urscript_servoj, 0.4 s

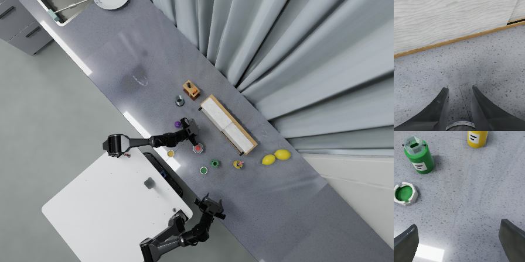R joints -22 59 -50 33 57 -49, 261 -298 140, 63 22 -74, 33 -95 0, 69. L joints -35 108 -85 28 34 -43, 446 47 63, 67 -15 -73, -23 -97 -2, 20. Camera 358 -55 1299, 6 7 -100, 75 -66 0
servoj([-0.3814, 1.0344, -0.8772, 0.5725, 0.9871, -0.8556]) # right
rq_move(86) # right
servoj([-0.6186, 1.8775, -1.4781, 0.4969, 0.6016, -0.7488]) # left
rq_move(206) # left

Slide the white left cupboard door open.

rq_move(84) # right
servoj([-0.4965, 1.8437, -1.5140, 0.4702, 0.5323, -0.6835]) # left
rq_move(189) # left
